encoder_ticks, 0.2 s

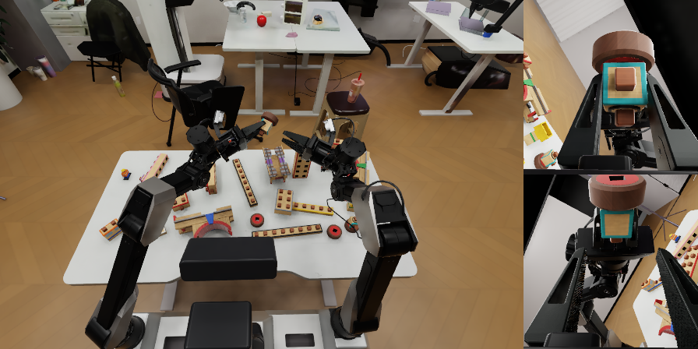R joints 6 110 -63 -62 57 78, 427 -154 333, 47 86 18, 45 -6 -89, 54. L joints -32 135 -109 -44 -33 -74, 461 -82 349, 41 -87 27, -49 4 87, 31. Camera -86 -54 804, 62 -4 -78, -4 -100 1
2114,3295,1329,1337,2692,2936,54,1687,3580,810,1549,1677,1210,31

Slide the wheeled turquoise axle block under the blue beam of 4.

2114,3295,1328,1337,2692,2936,53,1687,3580,810,1549,1677,1210,0
